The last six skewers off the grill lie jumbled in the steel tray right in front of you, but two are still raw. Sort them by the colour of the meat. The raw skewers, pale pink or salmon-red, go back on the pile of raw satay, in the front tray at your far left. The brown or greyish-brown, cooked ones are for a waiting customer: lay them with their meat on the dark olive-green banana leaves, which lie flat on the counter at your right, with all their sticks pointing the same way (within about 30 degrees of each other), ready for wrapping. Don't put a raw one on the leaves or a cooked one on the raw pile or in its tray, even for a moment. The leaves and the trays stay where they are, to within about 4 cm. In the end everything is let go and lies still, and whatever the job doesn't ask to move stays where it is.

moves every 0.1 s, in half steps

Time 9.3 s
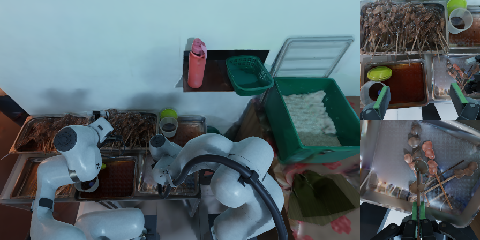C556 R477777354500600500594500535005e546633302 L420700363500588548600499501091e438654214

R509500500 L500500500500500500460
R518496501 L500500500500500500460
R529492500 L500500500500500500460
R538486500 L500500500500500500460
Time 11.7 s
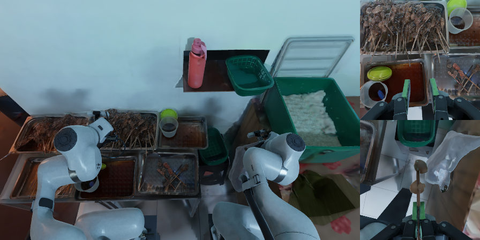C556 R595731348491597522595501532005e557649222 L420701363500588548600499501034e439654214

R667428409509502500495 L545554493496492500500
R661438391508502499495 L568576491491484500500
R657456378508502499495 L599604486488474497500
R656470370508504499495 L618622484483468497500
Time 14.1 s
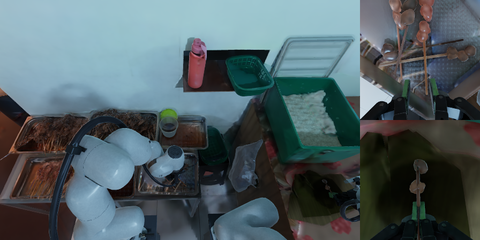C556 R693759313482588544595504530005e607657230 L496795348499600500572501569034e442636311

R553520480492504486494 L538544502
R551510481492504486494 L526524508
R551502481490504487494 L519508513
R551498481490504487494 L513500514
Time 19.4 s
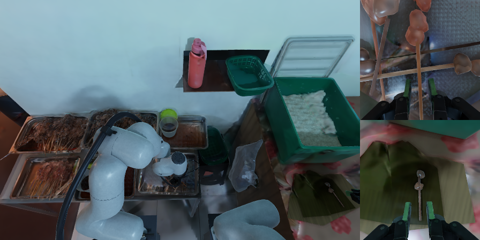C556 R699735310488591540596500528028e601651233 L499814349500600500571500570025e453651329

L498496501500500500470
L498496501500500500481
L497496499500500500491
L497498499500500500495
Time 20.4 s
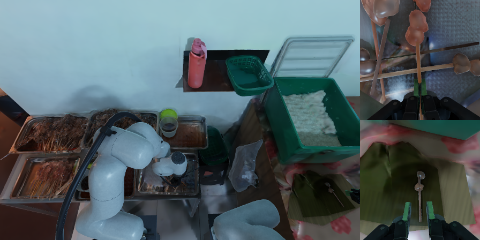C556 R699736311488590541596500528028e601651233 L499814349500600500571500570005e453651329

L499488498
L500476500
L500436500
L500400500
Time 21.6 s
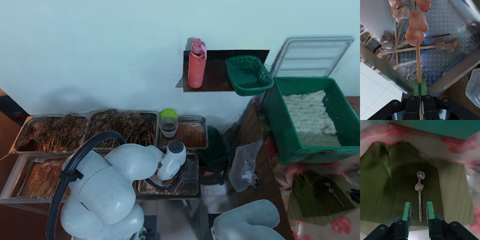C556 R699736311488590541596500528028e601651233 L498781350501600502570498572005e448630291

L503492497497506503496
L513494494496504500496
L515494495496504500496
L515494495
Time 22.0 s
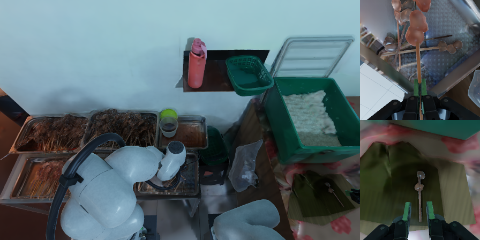C556 R699736311488590541596500528028e601651233 L498781349500600501571499571005e448630289

L515494500
L512494503
L508496503
hold
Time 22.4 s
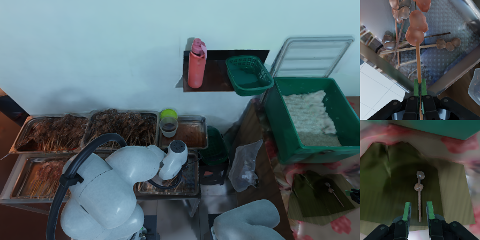C556 R699736311488590541596500528028e601651233 L499780349500600500571500570005e449630289

hold
hold
hold
R491496500500500500488 L491502500
R483494501500500500488 L480502500
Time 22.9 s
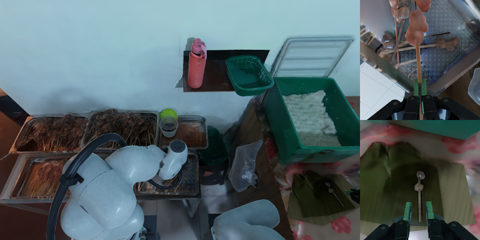C556 R699736311488590541596500528021e601651232 L499780349500600500571500570005e449630289

R473490503500500500490 L460502503
R466486502 L439500506
R439476506 L399498511501506502496
R414468509497502499500 L369496516503510503496
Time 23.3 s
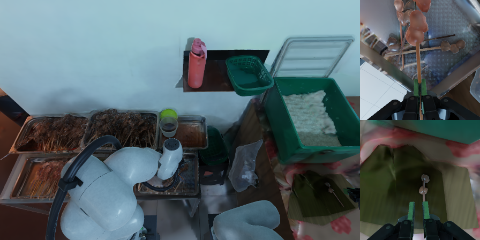C556 R695734312488590541595499530015e597650231 L493781350503600497572500569005e449629286

R382460516495504498500 L337492515506514504496
R360458520491504500500 L318490510507518506496
R342458524488504499500 L311488505507520506496
R332460526488504499500 L308486499504520505496
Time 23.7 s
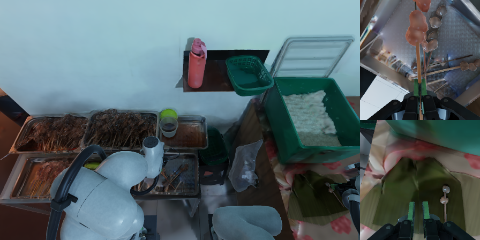C556 R676728317489592537595499531015e584646229 L468780353502600498578500563005e448628280

R323458530490504498500 L310488494504520505496
R315454534493502499500 L313488491503520503496
R310452536493502499500 L310490488502520504496
R307450535495502498500 L308492484502520504496
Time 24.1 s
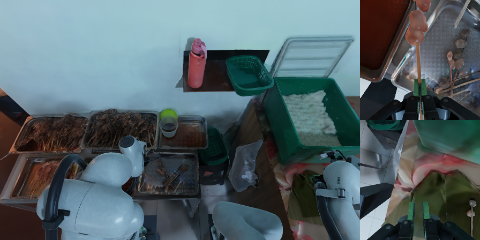C556 R652724324489595530595500532015e569646226 L442779353503600499583498555005e445628276

R308456541495504498500 L307494482500522504496
R308462546495504498500 L310496479497522503496
R314480559495504498500 L313498475497522503496
R321498566495504498500 L316498476496522502496
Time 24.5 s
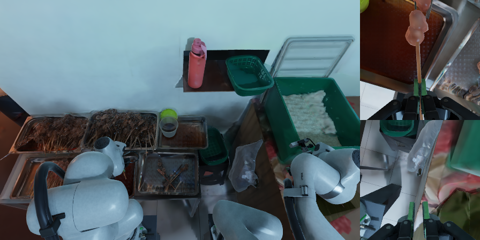C556 R625720334491596526594499534015e560651220 L414777352501600500589499546005e440627277

R334528574493504499500 L316500478496522500496
R343550585493502499500 L317504480496522500496
R347568583493502499500 L317510480493520499496
R348578576492502497500 L319514479493520499496
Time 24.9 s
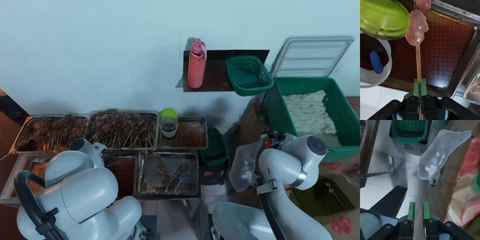C556 R602728346492597523594500535015e561650221 L388775349500600501593499537005e433628281

R346582562490504498500 L318518477493522499496
R345584551489504496500 L317520475492522497496
R342582539489504496500 L317522474492522497496
R339582534489504496500 L314524473490522498496
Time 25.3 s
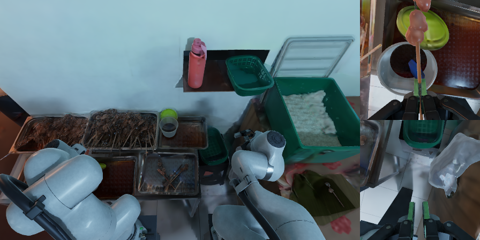C556 R579741353494598518593499536015e567644228 L362774347500600500596499528005e423629287

R336580526489504496500 L313526471490522498496
R334580521489504496500 L312530469490522498496
R333580515488504497500 L312536465490522498496
R332582513488504497500 L312540463490522498496
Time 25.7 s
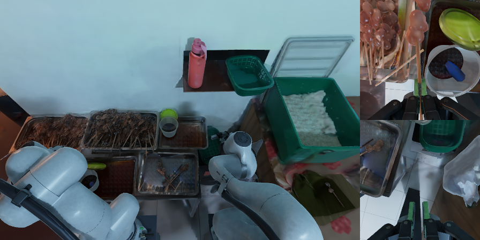C556 R554753356495599514593499537015e571636241 L336774344500600500598500518005e410633292

R331584509488502497500 L313552460490522498496
R329584510487502495500 L314562459490522498496
R324584510485502496500 L322578460492520497496e374590555
R318586510485504496500 L330592461492520497496e375600553
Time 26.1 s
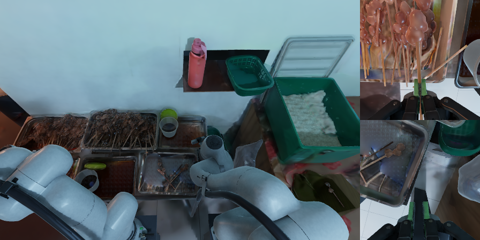C556 R531765355498599510592498539015e566629263 L311778340499600499600501508005e395642297

R315592509484504499500 L353600466492516497496
R314596506484504499500 L375604471492510497496
R316600502484504499500 L401602477494506496496
R321602502486504498500 L421598477496502495496
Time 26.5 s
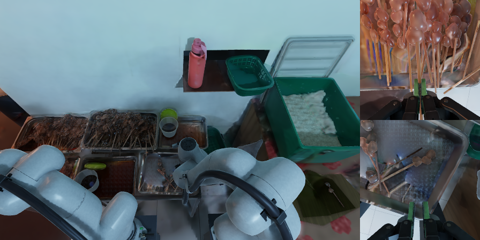C556 R507777354500600505592499540015e554629287 L294789338499600497600501502005e383653302

R340598500488504499500 L444590477
R356592502491506500500 L461584478
R385580504494506501500 L476576480
R406568506497506499500 L485570482
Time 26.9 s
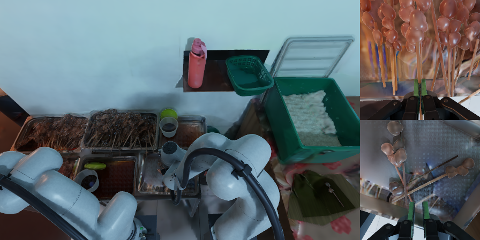C556 R488791352500600500592500540015e544636307 L289797337501600496600500502005e376660305

R432556511 L488562483
R449546514 L491556484
R467526515 L491546484
R478510514 L491538484
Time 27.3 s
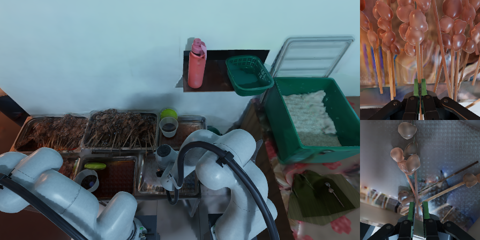C556 R482799351500600499592501540016e538641314 L289802337502600496600498502005e374663306

R485498516 L491532484
R488490517 L490528483
R489486514 L491526484
R491486513 L492518488
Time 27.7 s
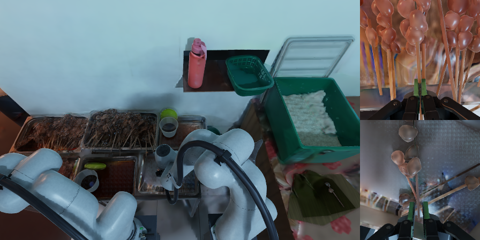C556 R481799352500600499592501539016e537642315 L288805335501600496600499502005e373665305

R493488510 L496510495
R498492505
R501494502 L501496502
R504494500 L501494502
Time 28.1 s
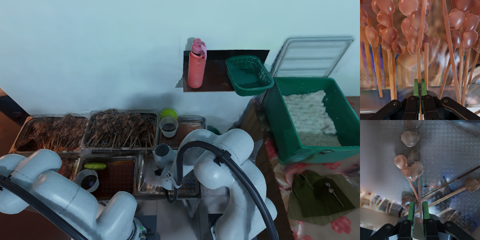C556 R480799353499600500592501538016e536642315 L288806335501600496600499502005e372666305

R505496498 L502496499
R506496499 L503496497
R505496498 L503496497
R504496498 L503496497
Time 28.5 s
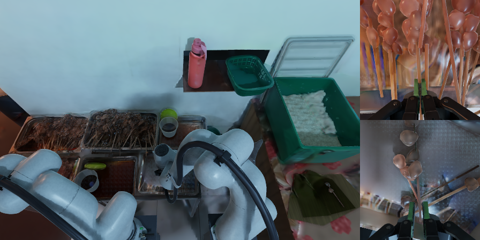C556 R480799353500600500593500538016e536642315 L287806335501600496600499502005e372666305

R502496499 L503496497
R502496499 L503496497
L503496497
L504496498
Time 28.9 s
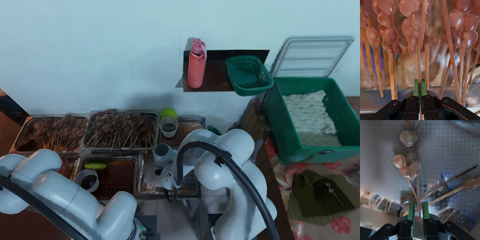C556 R480798354501600500592499538016e537642315 L287806335501600496600499502005e372666305

L504496498
L504496498
L504496498
L504498498
L505498498
L505498498
L505500498
L505500498
L504500498
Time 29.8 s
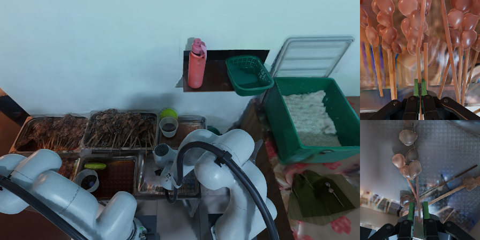C556 R480798353501600500592499538016e537642315 L288805335501600496600499502005e373666305

hold
hold
hold
hold
R506502484 L500498500498500501524
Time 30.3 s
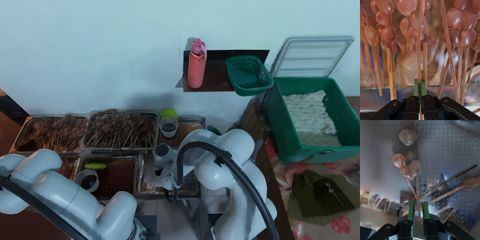C556 R481798353501600500592499538016e537642314 L288805335501600496600499502007e373666305

R512506468 L500498500498500501524
R523512439501498502500 L500490500498500501521
R531516418501496502500 L500484500500500500511
R531526422 L502460499
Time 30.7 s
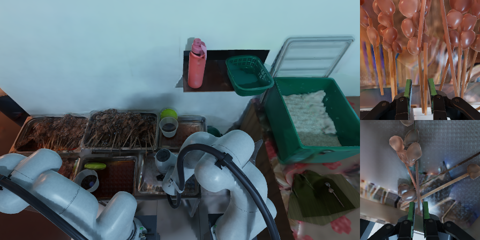C556 R484800345502600499592499540016e536641313 L288804335500600496600500502029e373665305

R526532436 L501436497
R515540465 L503410497
R504548485 L505390498
R497552499 L507394497
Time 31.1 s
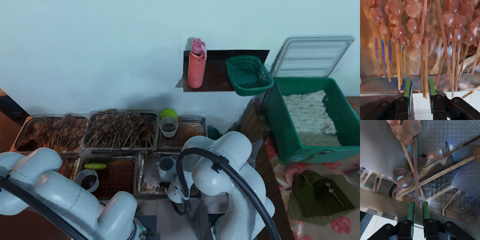C556 R488804338502600500591498541016e534641311 L287792335500600496600500502029e377659303

R493556503 L509404496
R491554504 L511432495
R487550506 L509456496
R484538509 L509480496
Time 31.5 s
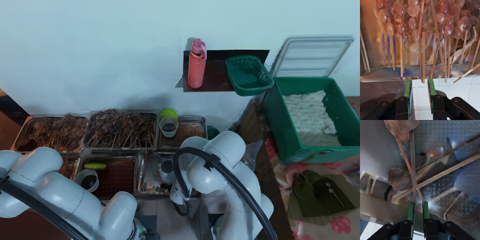C556 R489809337502600500591498541016e530644313 L287780335500600496600500502029e382653301

R483530510 L505496498
R483524512 L504504498
R485520511 L502504499
R485518511
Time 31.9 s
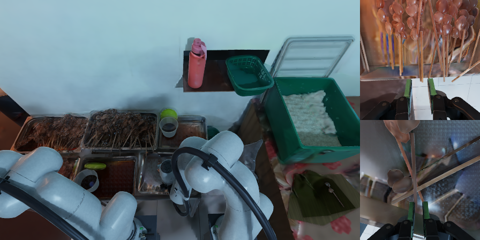C556 R488810337502600500591498540016e529645314 L288780335501600496600500502029e382652301

R485518511
R488518508
R492516506
R495510502
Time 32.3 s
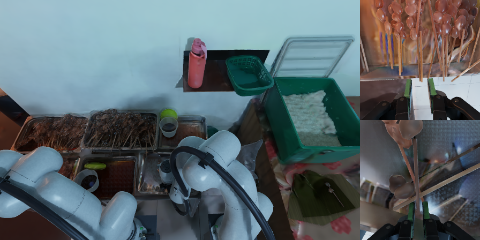C556 R487812338501600500592499540016e527647315 L288780335501600496600499502029e382652301

R498504501
hold
R500494500 L496502502
R500494500 L496502502
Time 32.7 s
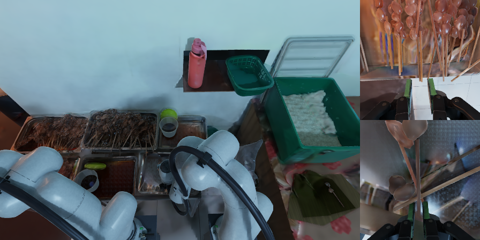C556 R487813338501600500592499540016e527648316 L288780335501600496600499502029e382652301

R500494500 L496502502
R500494500 L496502502
R500494500 L496502502
R500494500
R500494500
R500494500
R502494499
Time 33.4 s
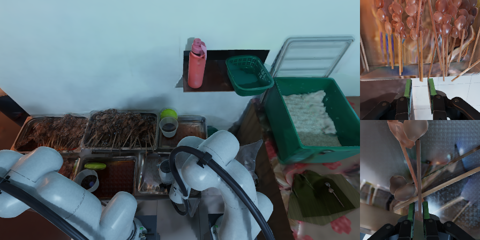C556 R486813338500600500592500540016e527648316 L288780335501600496600499502029e382652301

R502496499
R504498498
R505500498
R505500498
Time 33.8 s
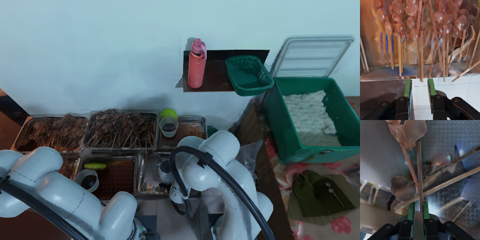C556 R486812339500600500592500540016e527648316 L288781335501600495600499502029e382653301

R505500498
R505500498
R505500498500500500484
R505500498500500500484
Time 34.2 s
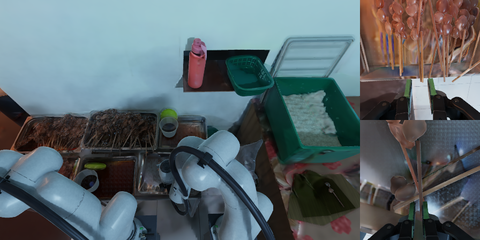C556 R486812338500600500592500540009e527648316 L288780335501600495600499502029e382653301

R504500498500500500486
R502498499500500500495
R500498500500500500495
R500498500500500500495
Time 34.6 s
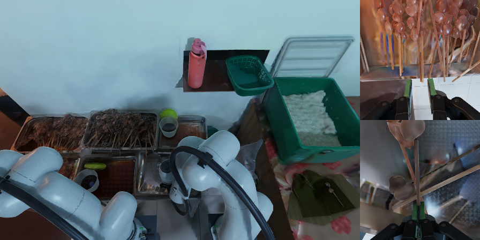C556 R487812338500600500592500540005e527647316 L288780335501600495600499502029e382653301

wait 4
R500488500
R500476500
R500440500
R501406497
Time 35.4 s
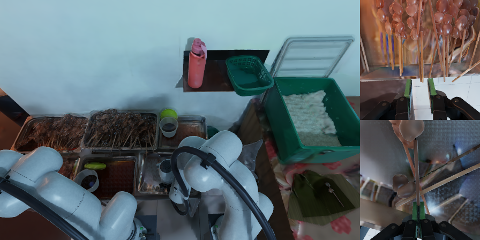C556 R486809338500600500592500540005e530645313 L288780335501600495600499502029e382653301

R506378499
R512362501
R516356501
R518356501
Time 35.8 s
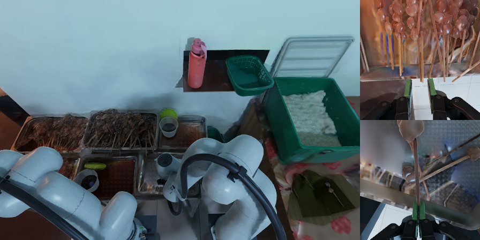C556 R484791339500600500593500538005e542635303 L288780335501600495600499502029e382653301

R517398499
R516438497
R513474494
R508496494
